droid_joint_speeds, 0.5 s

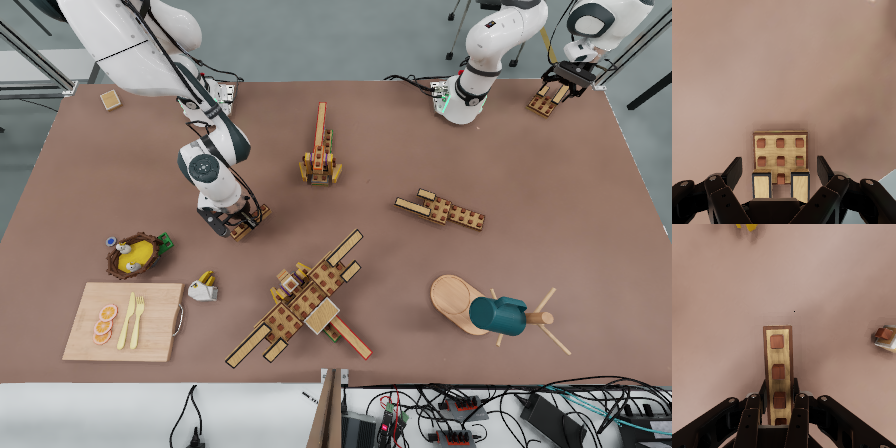R joints 12 23 13 -127 -12 150 79, 496 -289 47, 2 -1 -100, -70 -71 0, 32. L joints 30 -26 74 -164 48 146 99, -18 866 84, 0 -1 -100, -64 -77 1, 89. Camera 827 28 939, -34 -2 -94, 0 100 -2

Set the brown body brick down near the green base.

[0.01, 0.06, -0.02, 0.01, -0.02, 0.05, 0.01, 1.00, 0.00, 0.00, 0.00, 0.00, 0.00, 0.00, 0.00, 0.00]
